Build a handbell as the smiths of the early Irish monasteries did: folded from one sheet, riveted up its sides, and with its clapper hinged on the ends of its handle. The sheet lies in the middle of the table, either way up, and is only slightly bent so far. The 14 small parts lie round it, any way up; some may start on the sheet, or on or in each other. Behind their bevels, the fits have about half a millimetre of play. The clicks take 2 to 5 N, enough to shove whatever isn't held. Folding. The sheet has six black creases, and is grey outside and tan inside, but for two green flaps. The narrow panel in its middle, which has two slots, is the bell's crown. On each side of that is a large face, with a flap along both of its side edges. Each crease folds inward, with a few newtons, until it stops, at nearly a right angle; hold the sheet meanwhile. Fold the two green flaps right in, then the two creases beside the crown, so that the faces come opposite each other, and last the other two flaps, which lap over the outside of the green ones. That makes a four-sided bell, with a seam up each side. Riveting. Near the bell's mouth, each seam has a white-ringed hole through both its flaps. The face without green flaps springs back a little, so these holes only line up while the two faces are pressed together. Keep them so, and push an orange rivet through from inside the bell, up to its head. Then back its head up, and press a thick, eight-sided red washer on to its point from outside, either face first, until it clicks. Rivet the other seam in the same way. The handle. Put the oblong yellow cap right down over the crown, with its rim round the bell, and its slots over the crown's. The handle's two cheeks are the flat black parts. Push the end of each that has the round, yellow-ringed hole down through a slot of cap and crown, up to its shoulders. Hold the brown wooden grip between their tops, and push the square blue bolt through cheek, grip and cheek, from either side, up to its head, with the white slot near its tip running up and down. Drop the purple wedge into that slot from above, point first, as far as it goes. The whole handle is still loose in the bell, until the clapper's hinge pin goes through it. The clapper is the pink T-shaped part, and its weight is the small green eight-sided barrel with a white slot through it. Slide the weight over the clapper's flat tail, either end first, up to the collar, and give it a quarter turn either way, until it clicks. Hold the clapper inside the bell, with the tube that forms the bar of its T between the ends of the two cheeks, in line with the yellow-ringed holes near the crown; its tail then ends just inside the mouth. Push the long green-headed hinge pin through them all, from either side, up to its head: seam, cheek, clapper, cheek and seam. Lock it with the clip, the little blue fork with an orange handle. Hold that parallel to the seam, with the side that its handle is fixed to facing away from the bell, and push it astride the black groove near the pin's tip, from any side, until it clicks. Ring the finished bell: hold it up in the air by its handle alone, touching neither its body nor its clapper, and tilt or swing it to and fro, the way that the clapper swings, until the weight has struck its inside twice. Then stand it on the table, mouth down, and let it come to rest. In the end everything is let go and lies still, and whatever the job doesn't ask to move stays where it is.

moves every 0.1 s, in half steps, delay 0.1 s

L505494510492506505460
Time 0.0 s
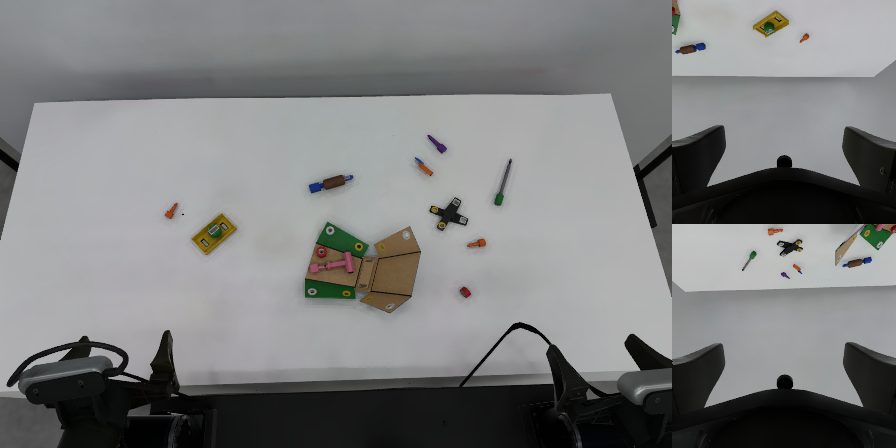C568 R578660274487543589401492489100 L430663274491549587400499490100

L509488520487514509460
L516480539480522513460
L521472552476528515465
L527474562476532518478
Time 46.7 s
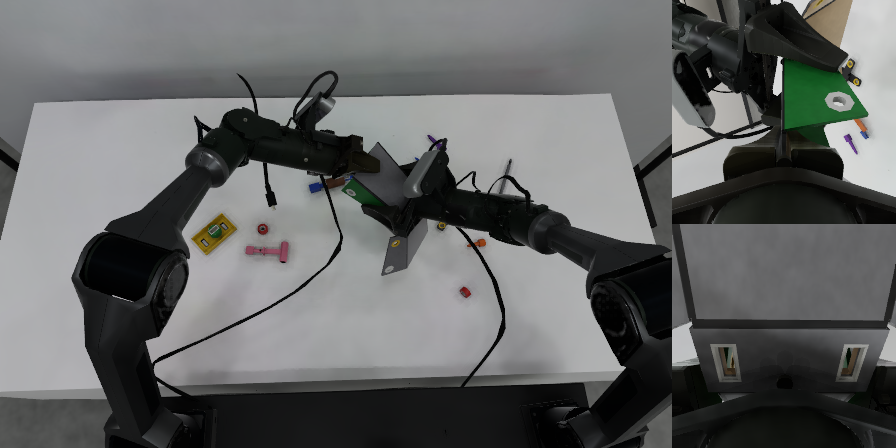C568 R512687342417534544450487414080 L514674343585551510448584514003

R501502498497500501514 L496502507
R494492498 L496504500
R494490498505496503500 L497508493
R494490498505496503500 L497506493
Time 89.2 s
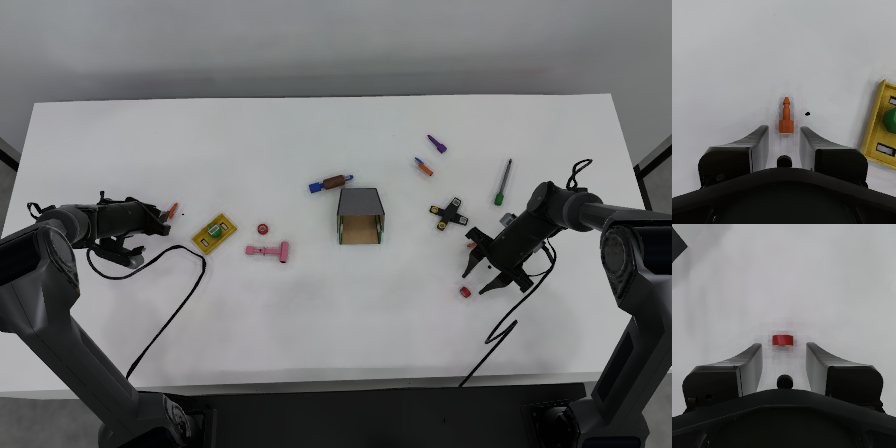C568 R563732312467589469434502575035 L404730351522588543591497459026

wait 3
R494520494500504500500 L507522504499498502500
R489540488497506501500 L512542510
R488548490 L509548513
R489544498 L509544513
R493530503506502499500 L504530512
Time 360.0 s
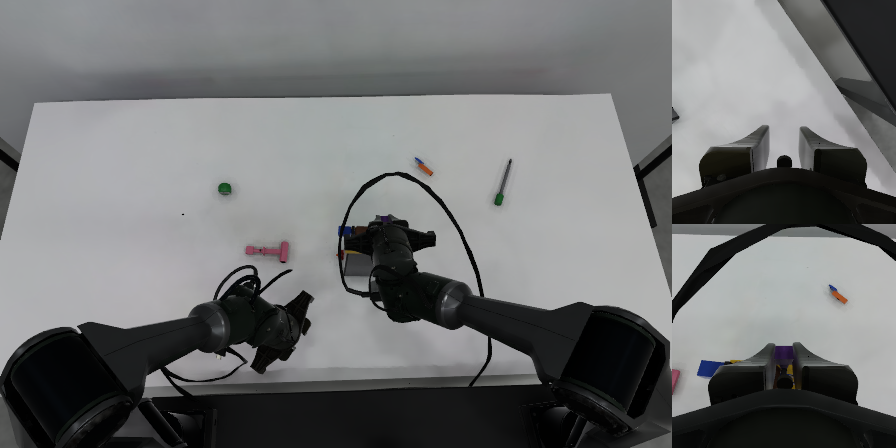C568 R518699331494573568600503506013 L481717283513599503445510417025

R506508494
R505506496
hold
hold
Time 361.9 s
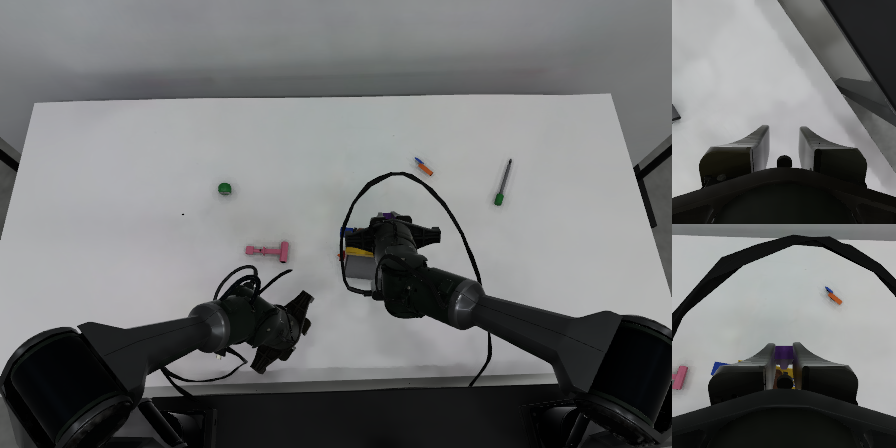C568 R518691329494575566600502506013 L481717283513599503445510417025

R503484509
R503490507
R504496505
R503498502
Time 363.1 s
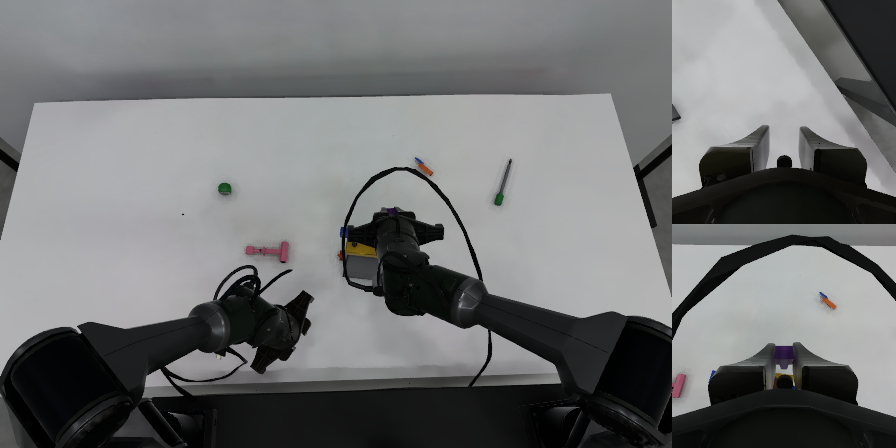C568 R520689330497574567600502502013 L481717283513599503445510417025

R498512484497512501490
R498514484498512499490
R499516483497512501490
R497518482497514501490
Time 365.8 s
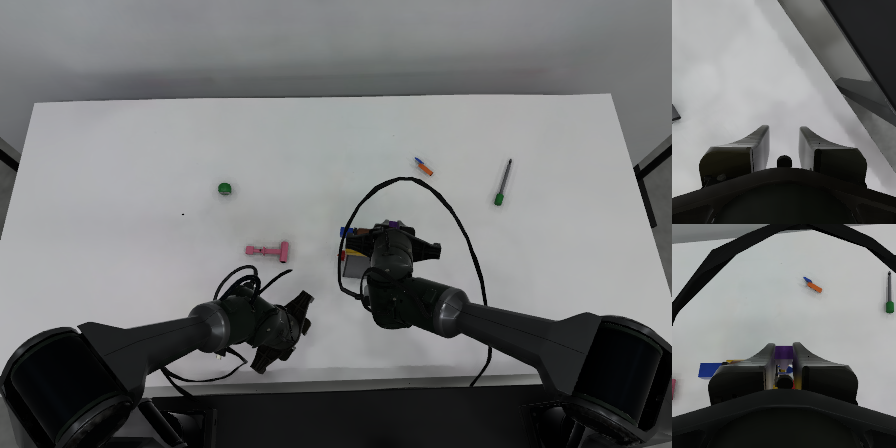C568 R521694326505575566599503489013 L481717283513599503445510417025

R496514500
R496510500500494500490
R496506500
R496506500
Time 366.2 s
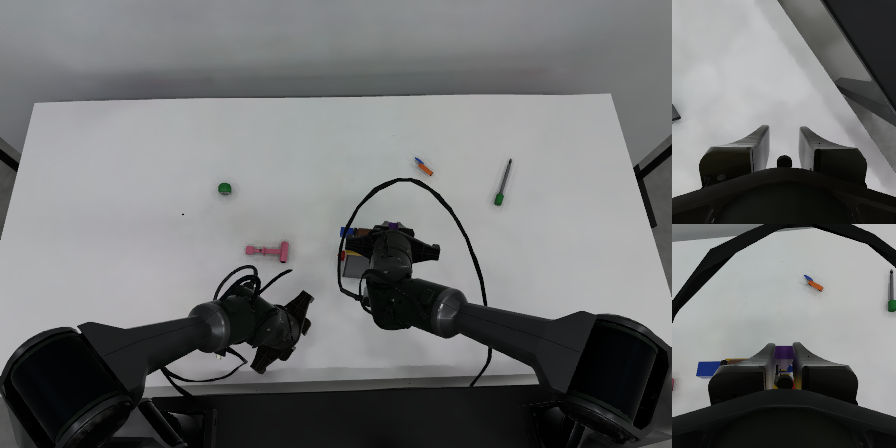C568 R521695326505575566599503489013 L481717283513599503445510417025

R497504501
R498504499
R498504499
hold
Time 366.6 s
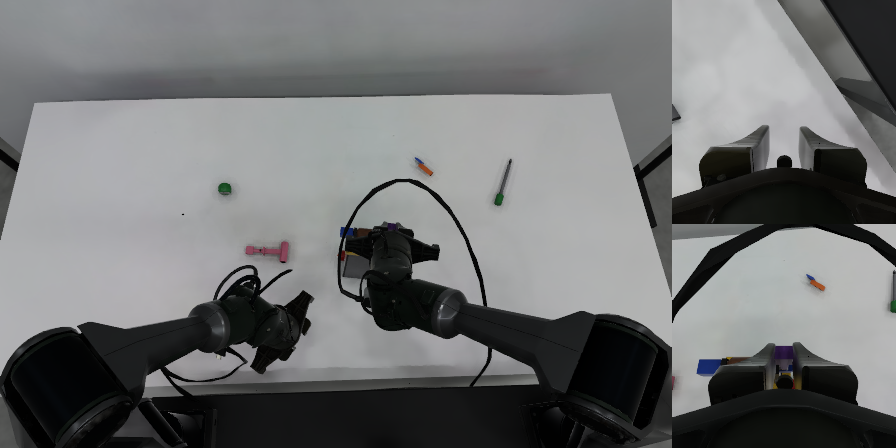C568 R521696326504575566600503491013 L481717283513599503445510417025

hold
hold
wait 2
R500506500
R500514500
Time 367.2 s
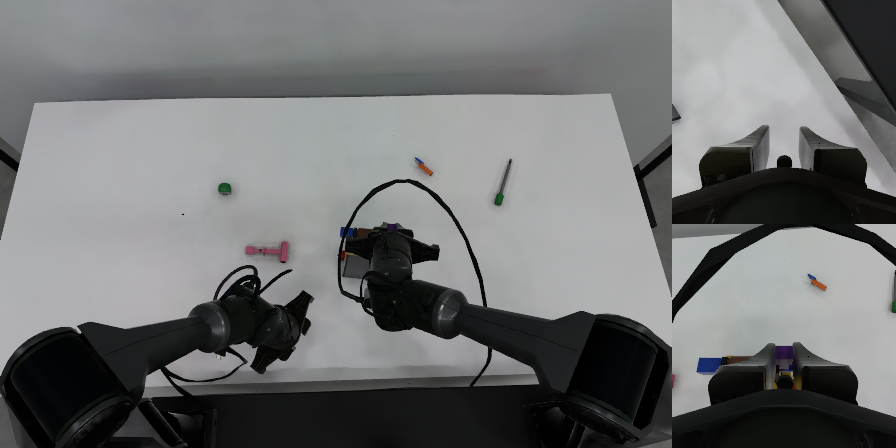C568 R521696326504575566600503492013 L481717283513599503445510417025

R500518500
R500522500
R500518500
R500518500
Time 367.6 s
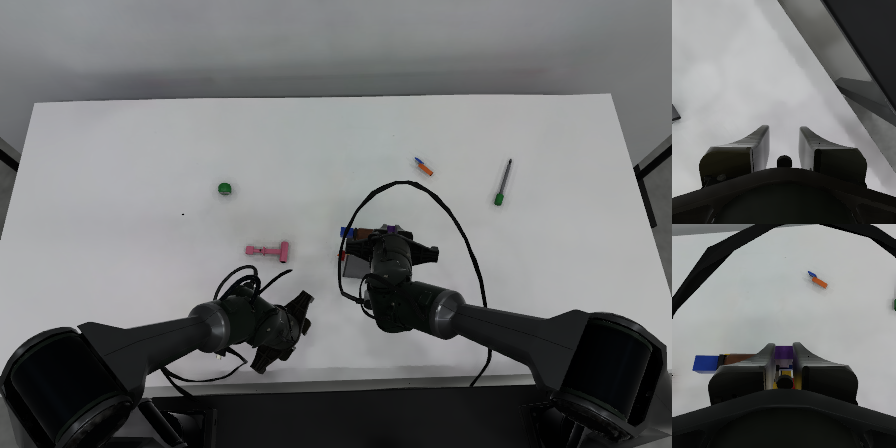C568 R521699326503575566600503491013 L481717283513599503445510417025

R500518500
R500516500
R500512500
R500506500
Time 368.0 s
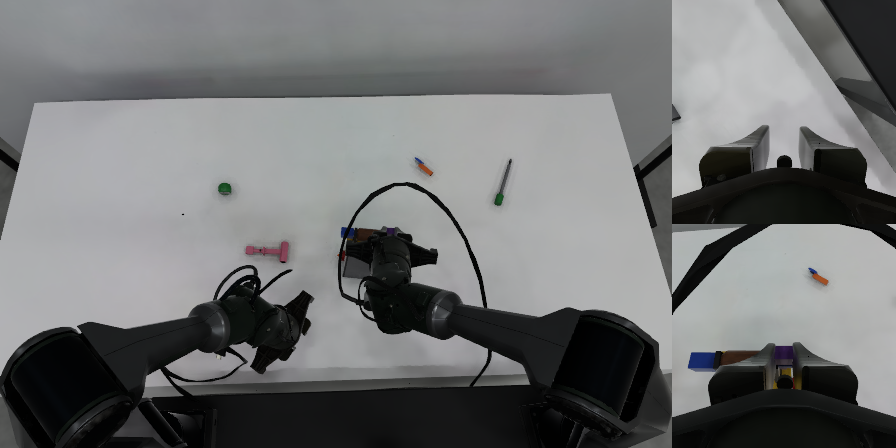C568 R521701326503575566600503491013 L481717283513599503445510417025

hold
hold
R500504500
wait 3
R500502500499500497514 L480500483500498500500
R501502498499500497510 L459500467500496500500
R502502501498500499507 L448500455500494500500
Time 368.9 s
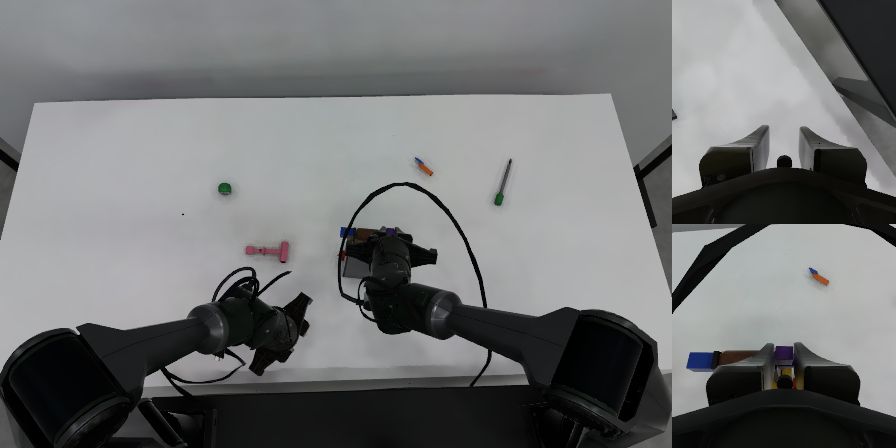C568 R521701326504575567600503492023 L478717280513599502445509417025

L447498457501492498500
R499492490 L467498474501494498500
R498480477 L487496491
R500472471 L500496504
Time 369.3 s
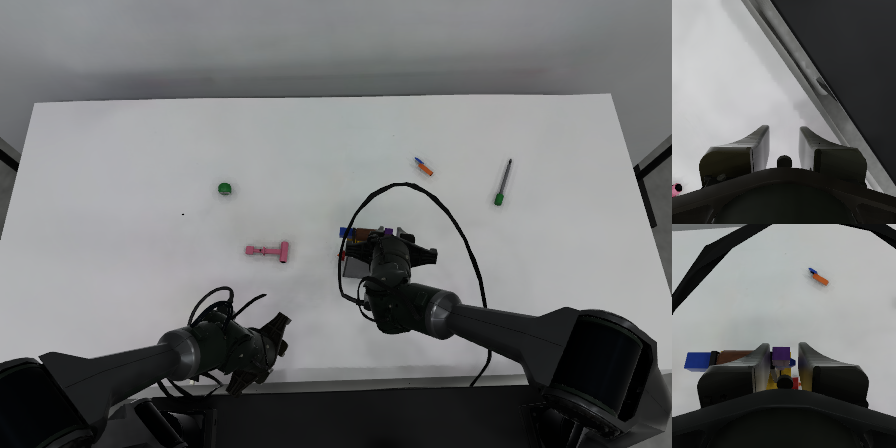C568 R521701326504575566600502492023 L471717274512599502445508417025

R499464468 L503496507
R505448470494504501540 L501496506
R511436472486506500540 L501496506
R491468473476502504540 L502496504
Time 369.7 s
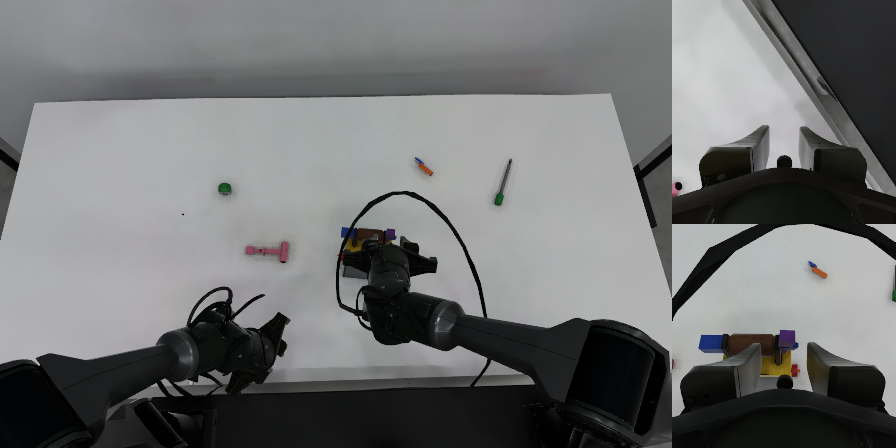C568 R520696320505578563600501491056 L471717274512599503446509416025

R470508473471500505540
R474520481480498506529
R478540493485500505513
R476554501490502505500
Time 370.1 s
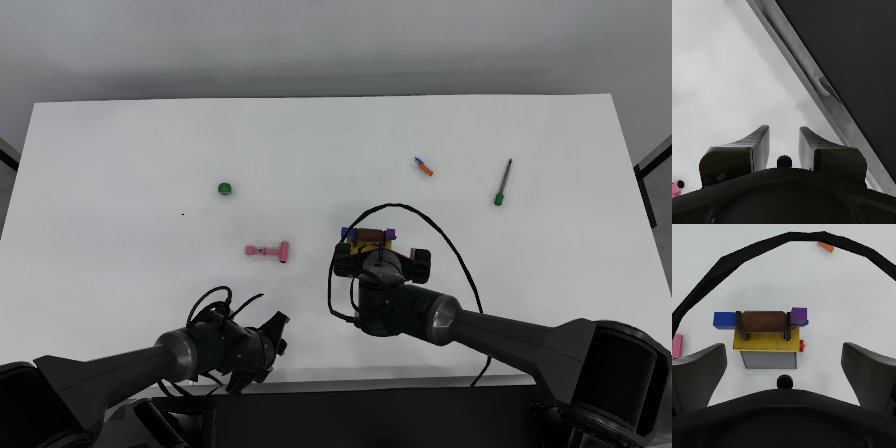C568 R516699316504585552600501492097 L471717274513599503447509416025

R471564505491502506500
R474564512493502507500
R478558516495504508500
R483548520497504508500
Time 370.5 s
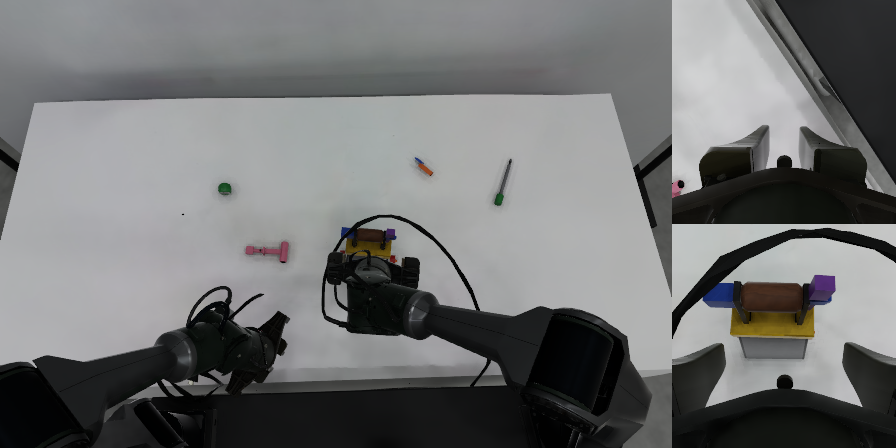C568 R513711315504588547600500492098 L471717274513599503447509416025

R484536521498502506500
R488518519501502506500
R493510519501502506500
R496506521503502507500
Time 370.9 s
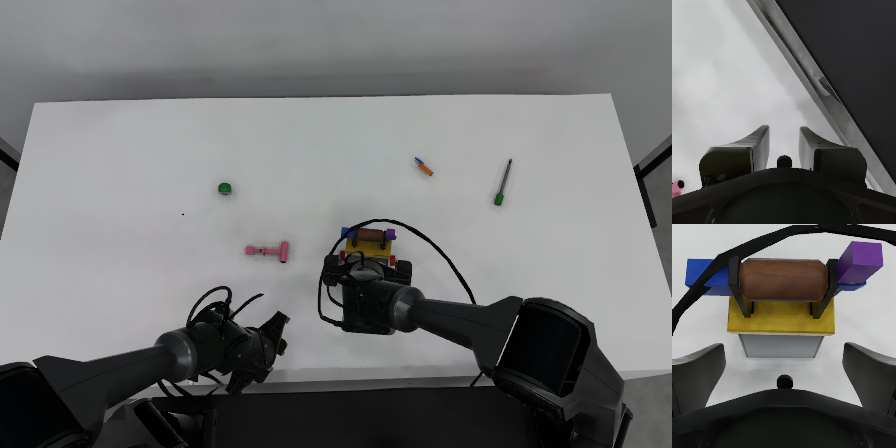C568 R512719316504590544600500491098 L471717274513599503447509416025

R495506523503502507500
R496504521504502505500
R497504519
R497502519
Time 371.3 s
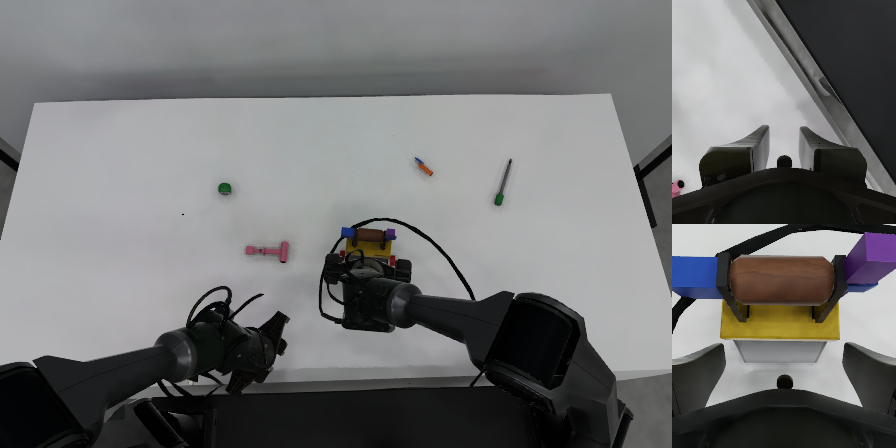C568 R512722318504590544600500491098 L471717274513599503447509416025

R496502521503500507500
R495498518
R495494516
R497490512
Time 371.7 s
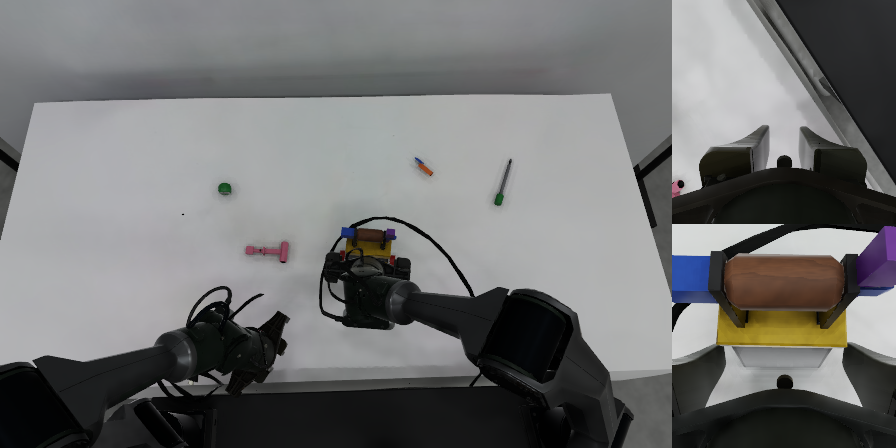C568 R512725319503590544600501492098 L471717274513599503447509416025

R498488511
R498488511
R498488511
R497488508
R497490505
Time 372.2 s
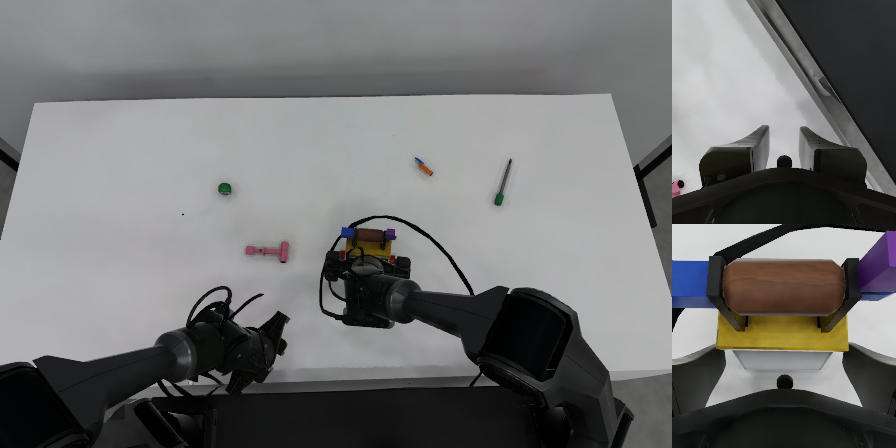C568 R512725320502589545600502491098 L471717274513599503447509416025

R495490504
R496492502
R499496502
R499498502
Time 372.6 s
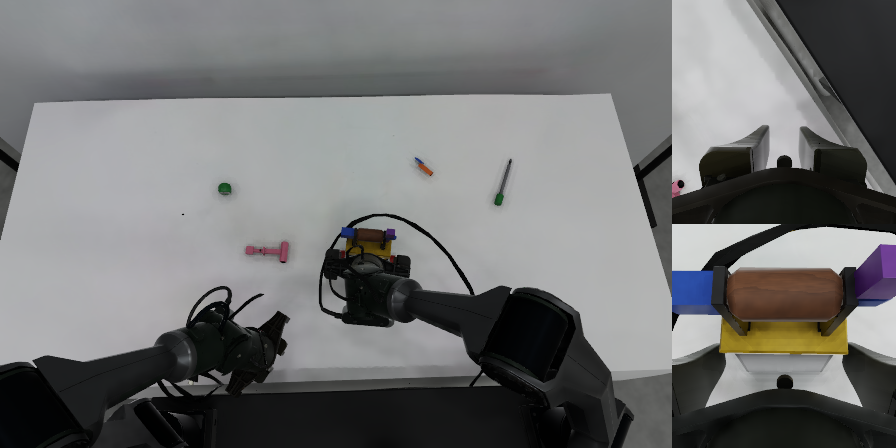C568 R511724321501589545600503491098 L471717274513599503447509416025

hold
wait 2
R500522507
R500542514499500497500
R504548517
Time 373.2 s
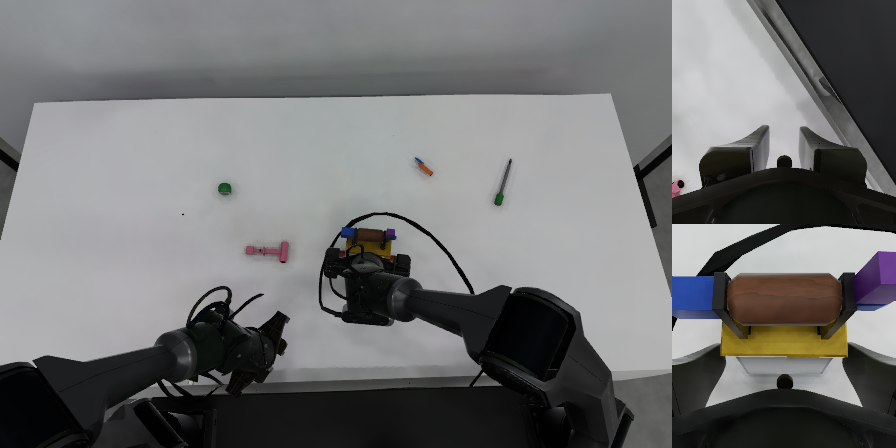C568 R511724322501589546600503491098 L471717274513599503447509416025

R504548512
R505536508
R501528506
R502518504
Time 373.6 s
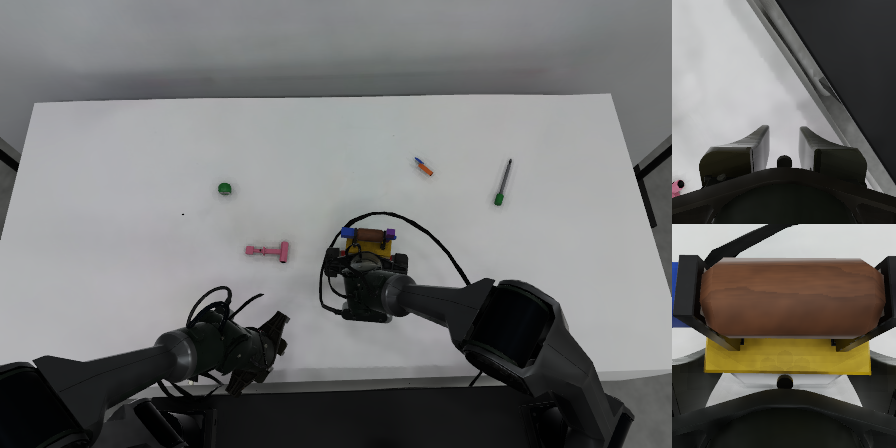C568 R511730324501589546600503491098 L471717274513599503447509416025

R502514501
R503510499
R504510498
R504510498498500499460
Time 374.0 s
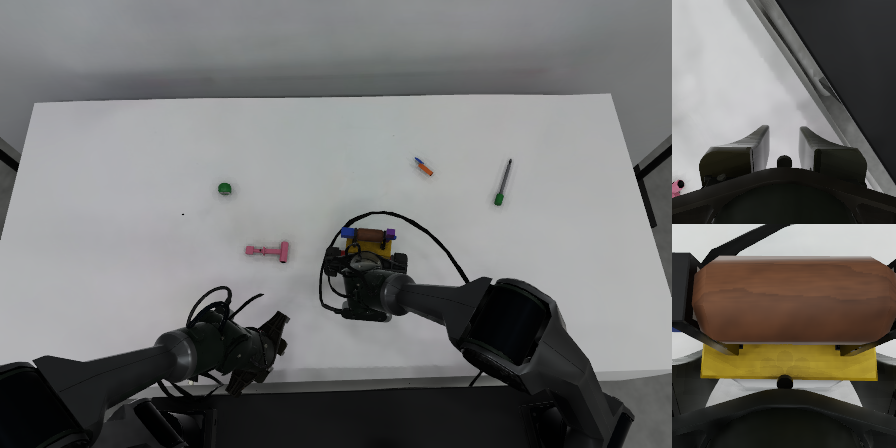C568 R511731324501589546600503491098 L471717274513599503447509416025

R504510498498500499460
R504508498498500499460
R504508498498502499460
R504508498499502497460
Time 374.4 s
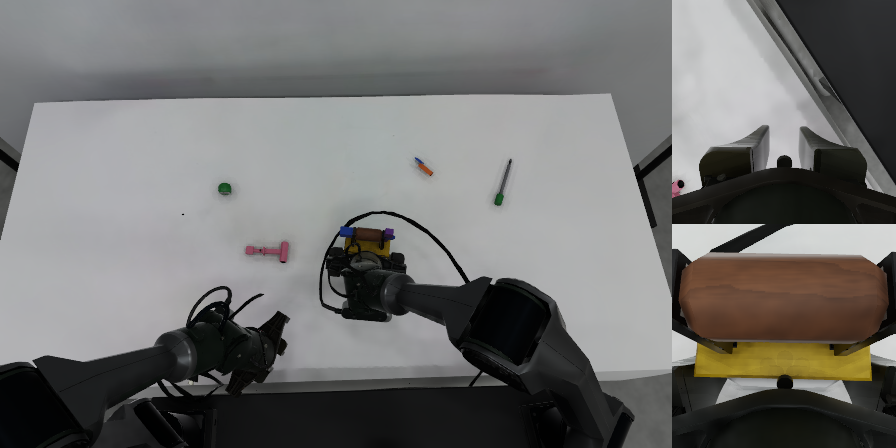C568 R511731324501589546600503491086 L471717274513599503447509416025

R504506498
R501506498
R501506498
R502506497
R502482497
R502460497
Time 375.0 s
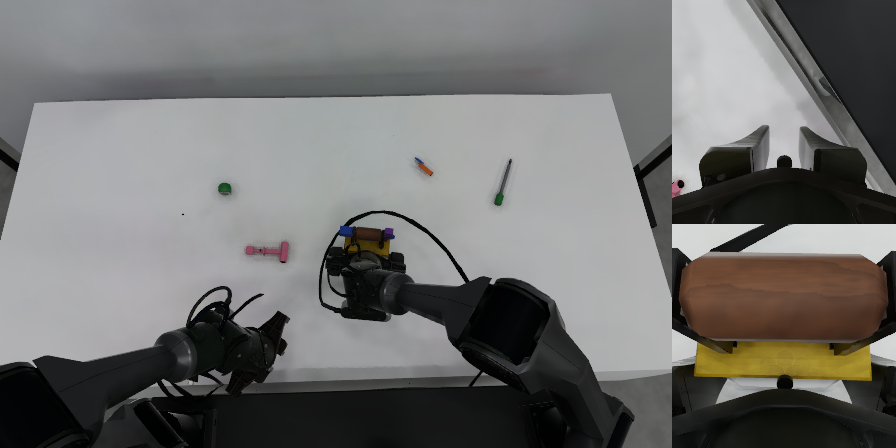C568 R511731325501589546600503491086 L471717274513599503447509416025

R498448506500494504490
R494438517502488511490
R489440528505472510490
R483444534507460507490
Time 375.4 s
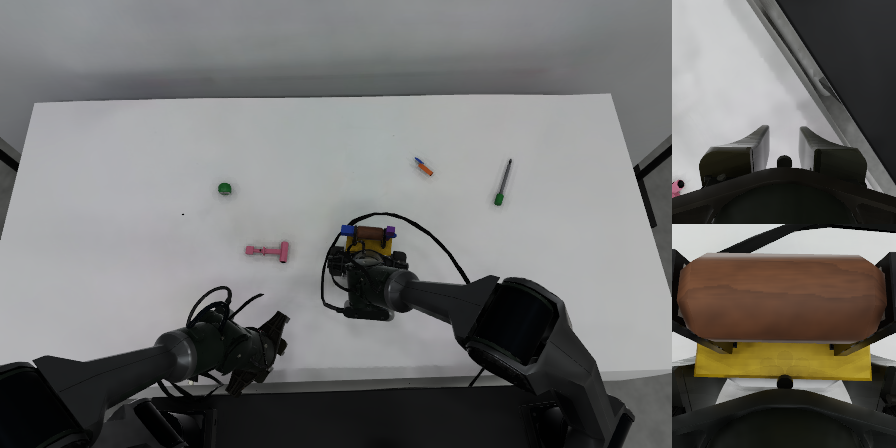C568 R512729324500590543600503493086 L471717274513599503447509416025

R479452532509452501490
R477456528511448498490
R477456528513448501490
R475452531516448505490
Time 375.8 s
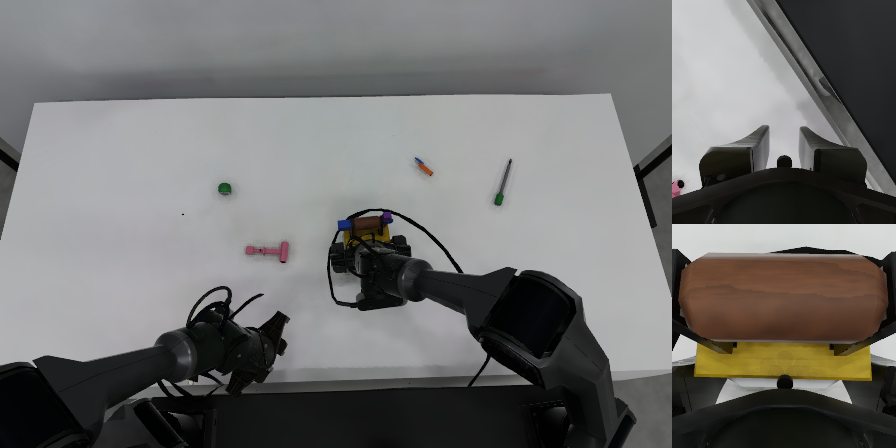C568 R511728328491590542599502517086 L471717274513599503447509416025

R473448535518448509490
R471444534520448510490
R468438534520452520490
R466434535518458531490
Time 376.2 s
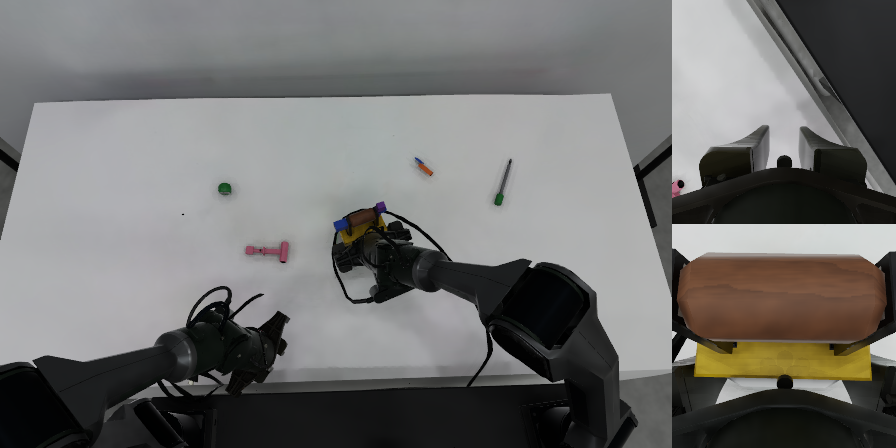C568 R509727332476588542590503544086 L471717274513599503447509416025

R466436531512476536490
R468438527507490538490
R474444519505496529490
R477448514499508528490
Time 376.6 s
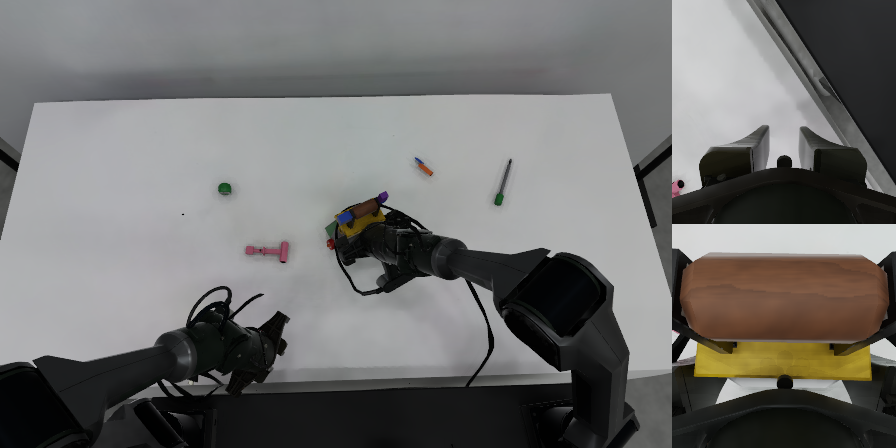C568 R507725335461583540585515551086 L471717274513599503447509416025

R481450511493520529490
R482450510488530533490
R482452510487532535490
R482452513487532535490
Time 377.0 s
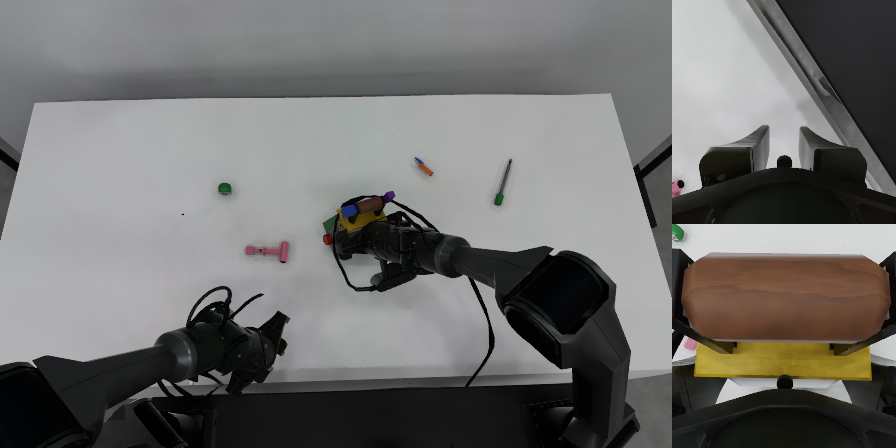C568 R506724336457582539588527538086 L471717274513599503447509416025

R482452513486534534490
R484452511485536535490
R484452511485536535490
R482452513486534534490
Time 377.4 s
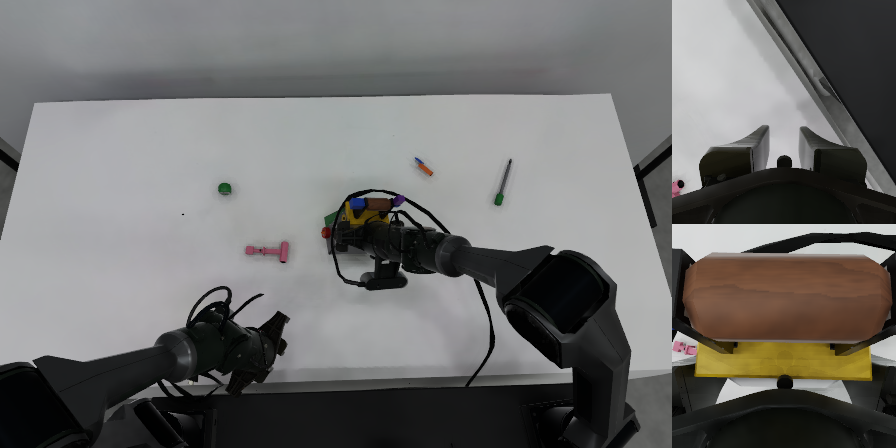C568 R505724335455580539589542515086 L471717274513599503447509416025

R484452511486532534490
R484452511493522526490
R484452511500508519490
R484452511506500513490
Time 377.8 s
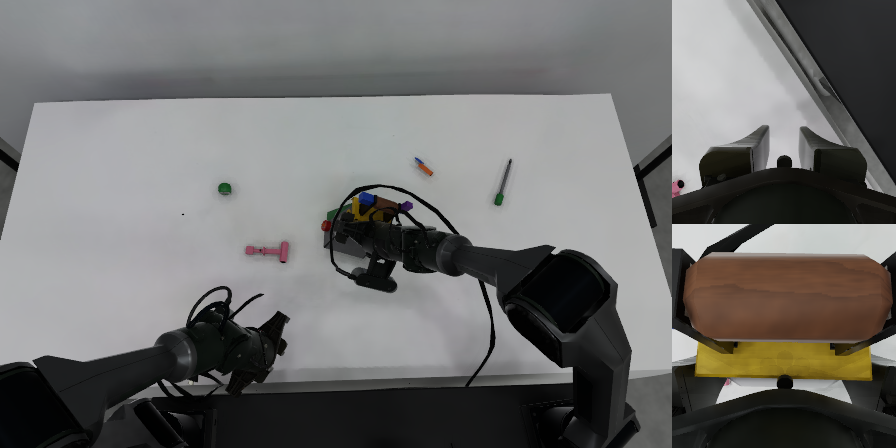C568 R505724335454579539585553493086 L471717274513599503447509416025

R484452511508498510490
R484452511508498510490
R484452511511498509490
R486458510509498508490
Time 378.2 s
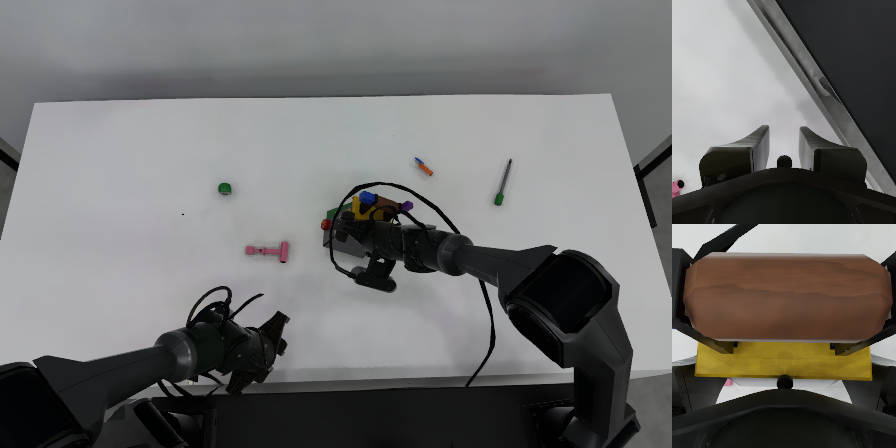C568 R504722336452578540584555493086 L471717274513599503447509416025

R488472507506496506490
R492484505
R496494502
R500496504
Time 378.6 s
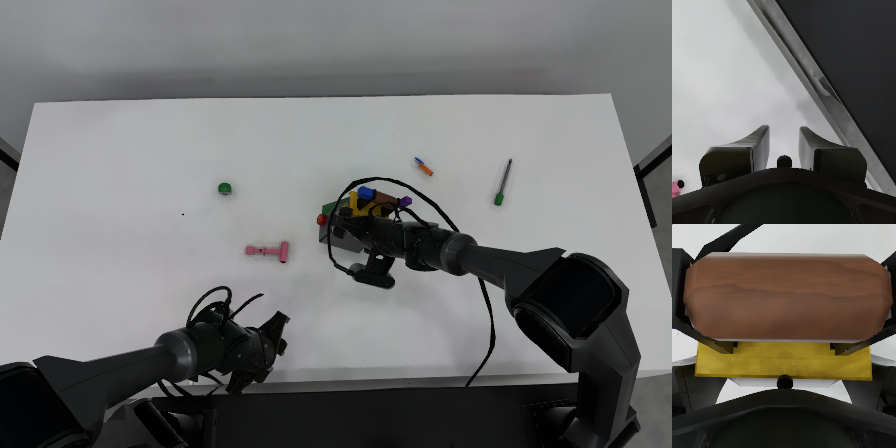C568 R503719336450576541582557496086 L471717274513599503447509416025

R500496504
R501498503
hold
hold
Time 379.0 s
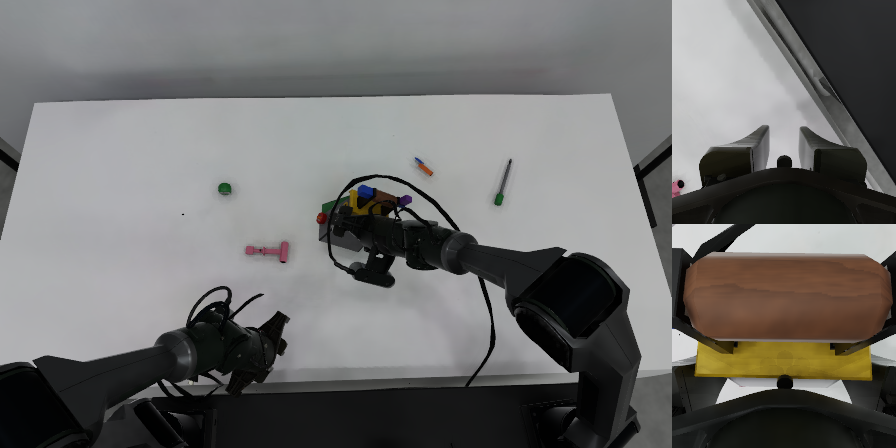C568 R503718337450576541582557496086 L471717274513599503447509416025

R498500499493512507490
R497500501485524516490
R497500501479532522490
R498500499475536524490
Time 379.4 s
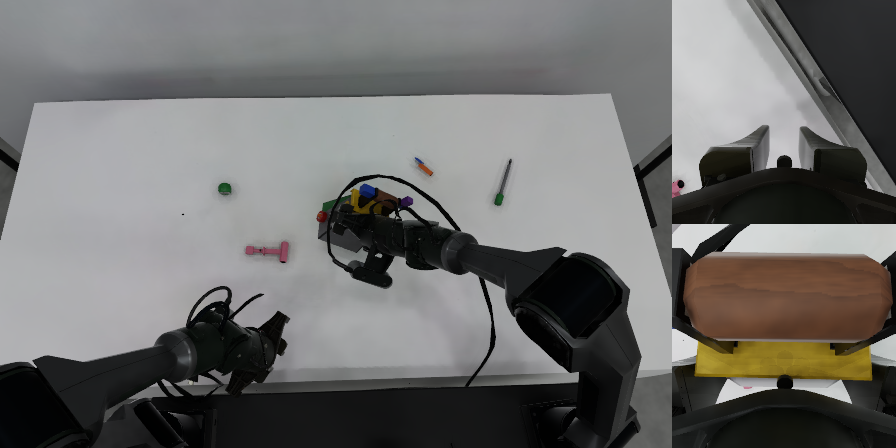C568 R503718337449575542579560488086 L471717274513599503447509416025

R497500501474536526490
R497500501474536526490
R497500501475536524490
R498500499475534524490
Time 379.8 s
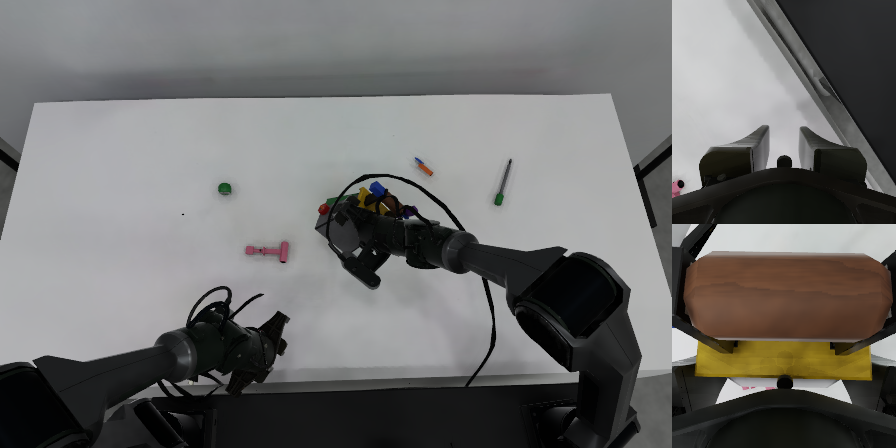C568 R502717337447574542563567461086 L471717274513599503447509416025

R498500499475534524490
R498500499475534524490
R498502499474536526490
R498502499474536526490
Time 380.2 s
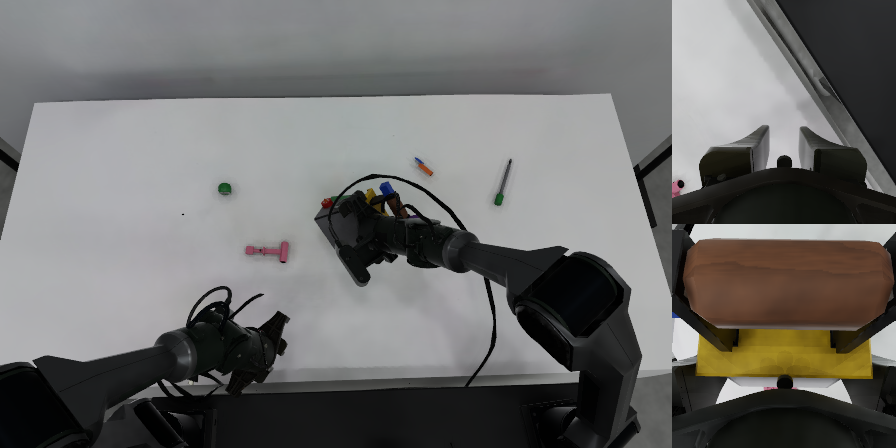C568 R502717337446572543547568444086 L471717274513599503447509416025

R498502499472536525490
R498502499472536525490
R497504498472534525490
R497502498473534523490
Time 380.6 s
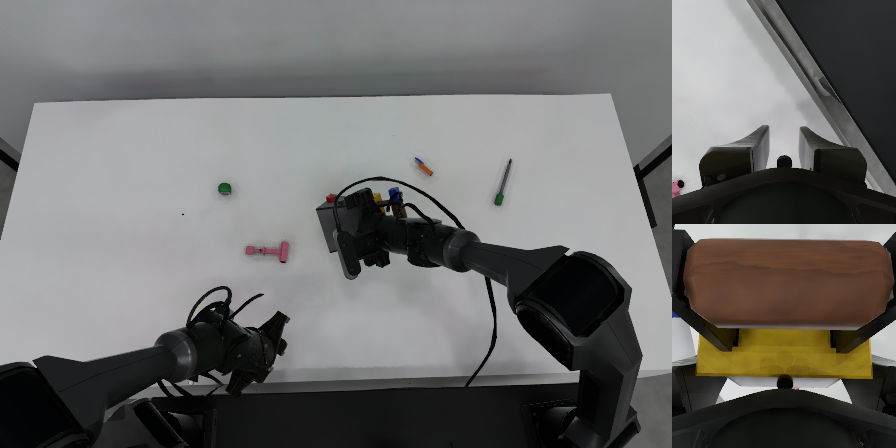C568 R501716337445571544524564427086 L471717274513599503447509416025

R497502498472534525490
R498502499472534525490
R497502501472534525490
R497504501473534523490
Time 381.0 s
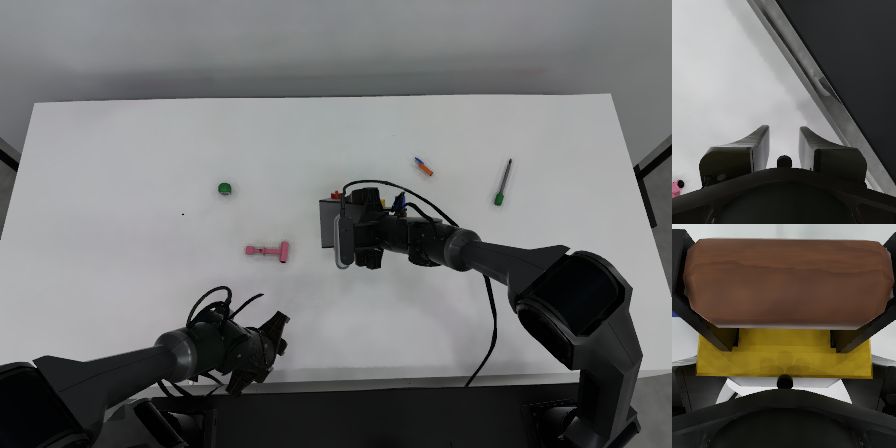C568 R500716338444570545500554416086 L471717274513599503447509416025

R497504501473534523490
R497504498473532523490
R496504500471534527490
R497504501469536525490
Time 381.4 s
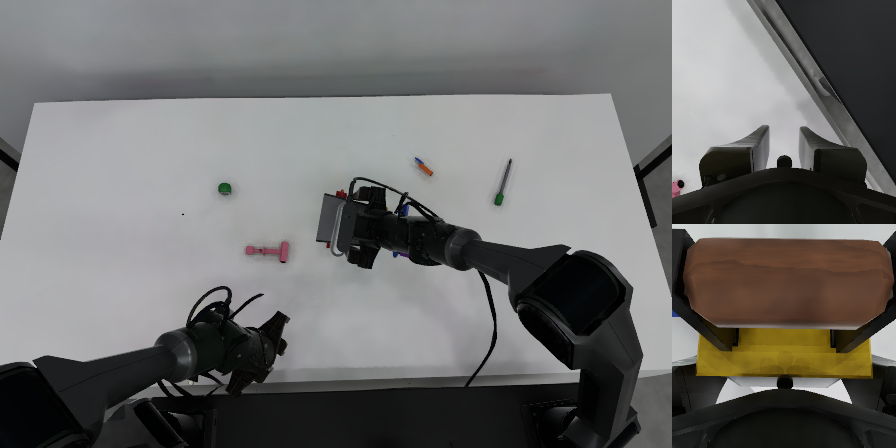C568 R500715338444569546478541411086 L471717274513599503447509416025

R497504501469536525490
R498506499470534524490
R498506499470532524490
R498506499470532524490
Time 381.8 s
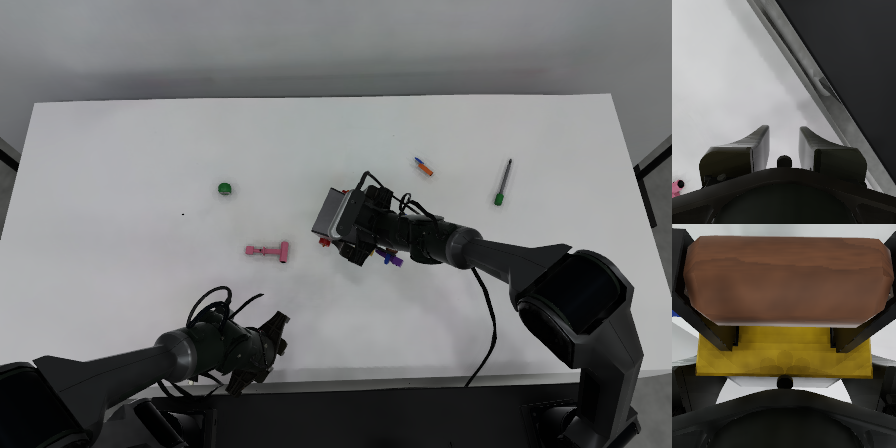C568 R499714339444568546455522413086 L471717274513599503447509416025

R490500508477520528490
R483494515485506531490
R476488523497486531490
R473486528503474528490
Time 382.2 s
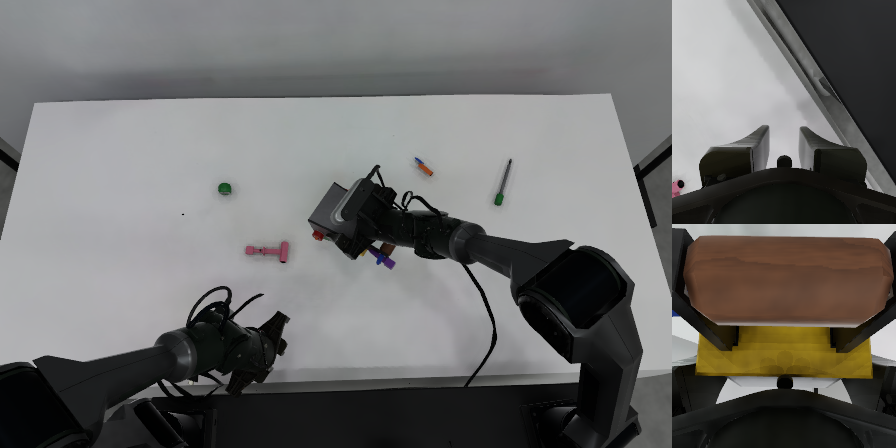C568 R498712341437564545445505417086 L471717274513599503447509416025

R473488528509464527490
R472492525510460525490
R479502522507458526490
R483510520505458525490
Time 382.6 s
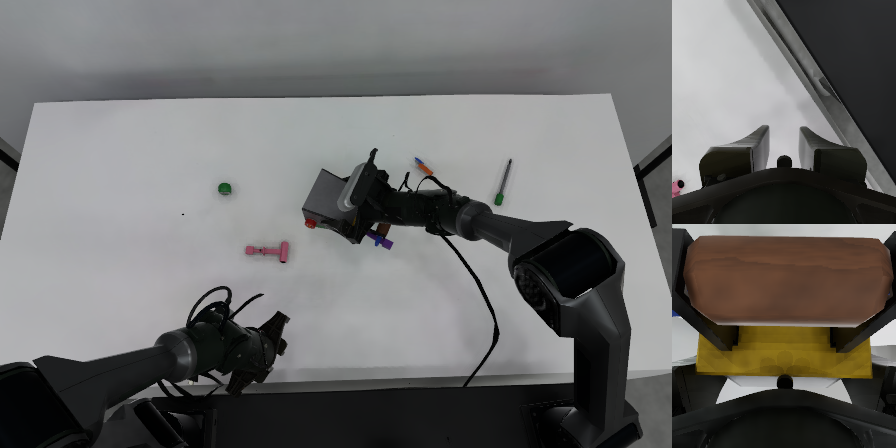C568 R494709347421550535461502408086 L471717274513599503447509416025

R496520514504458524490
R505526508502456523490
R516534498503456518490
R522534492505460515490
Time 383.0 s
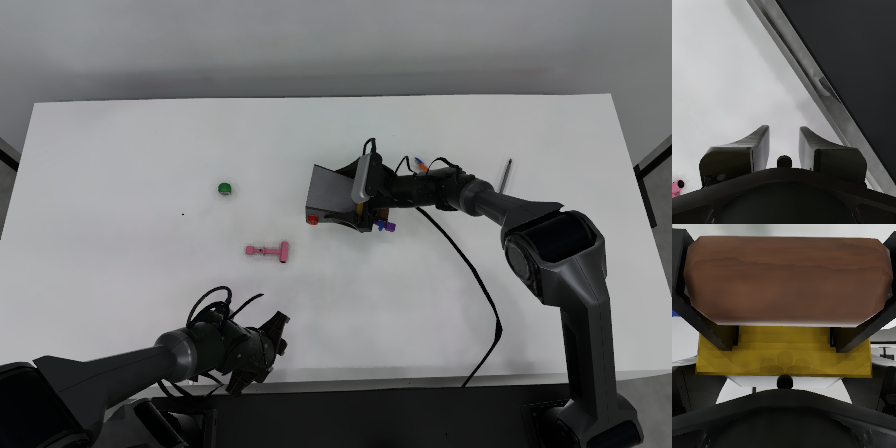C568 R493712350409538516484503401086 L471717274513599503447509416025

R518528487503470509490
R510526488500482507490
R505522489496488507490
R501522491494492506490
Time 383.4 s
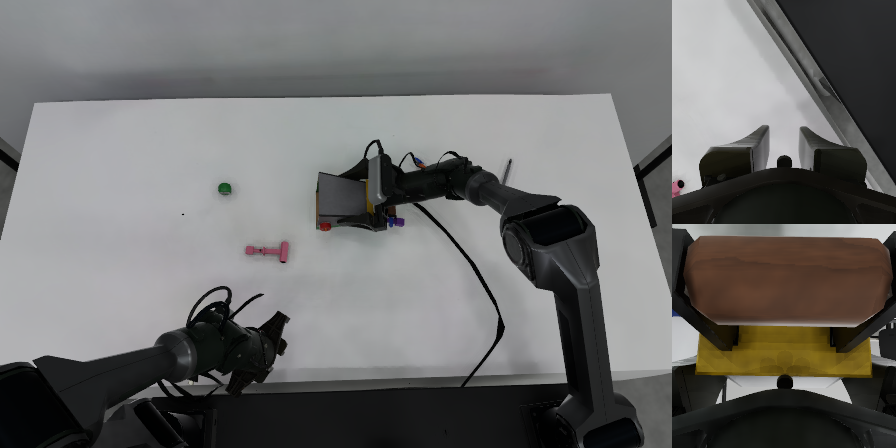C568 R497716349406534502499504400086 L471717274513599503447509416025

R503522492494494506490
R504520493494496506490
R503520495492498505490
R503520495492498505490
